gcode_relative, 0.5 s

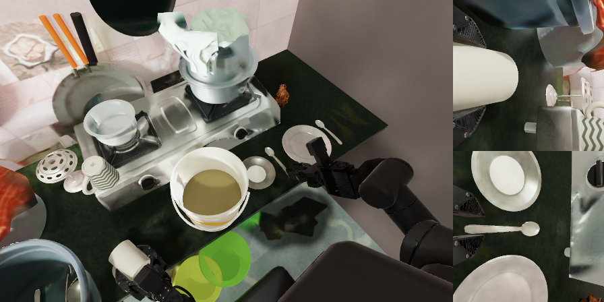R 362 -388 56, 64 -1 -77, -1 -100 0, 26. L 415 239 39, 86 37 -35, 36 -93 -8, 76. Camera 163 46 819, 45 -30 -84, -56 -83 0

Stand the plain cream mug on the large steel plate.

T1 G91 G1 X-0.4 Y9.5 Z16.5 A2.1 B1.1 C0.5 S33.7
T2 G91 G1 X-0.5 Y-0.3 Z13.3 A0.1 B0.3 C0.0 S34.9
